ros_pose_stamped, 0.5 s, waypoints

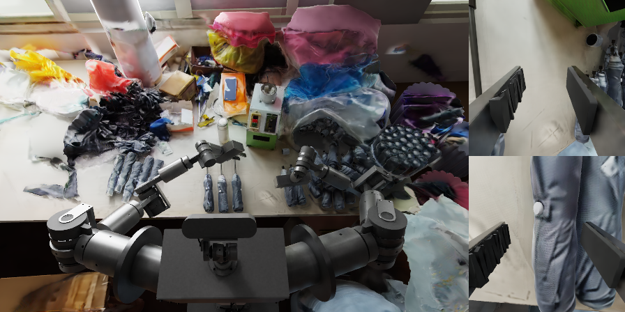R 409 -298 67, 21 3 -98, 12 -99 0, 62. L 557 -58 117, 22 -61 -76, 9 -76 64, 36. Camera -181 -44 1422, 50 2 -87, -1 -100 -2
right_pose: {position: {x: 0.4087, y: -0.2983, z: 0.0665}, orientation: {x: -0.993, y: -0.060, z: -0.106, w: 0.008}}
right_gripper: {position: 0.0625}
left_pose: {position: {x: 0.5572, y: -0.0579, z: 0.1173}, orientation: {x: 0.935, y: 0.080, z: 0.090, w: 0.335}}
left_gripper: {position: 0.0358}

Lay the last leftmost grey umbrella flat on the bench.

right_pose: {position: {x: 0.4113, y: -0.2914, z: 0.0499}, orientation: {x: -0.993, y: -0.060, z: -0.106, w: 0.007}}
right_gripper: {position: 0.0618}
left_pose: {position: {x: 0.5572, y: -0.0580, z: 0.1173}, orientation: {x: 0.935, y: 0.080, z: 0.090, w: 0.334}}
left_gripper: {position: 0.0356}
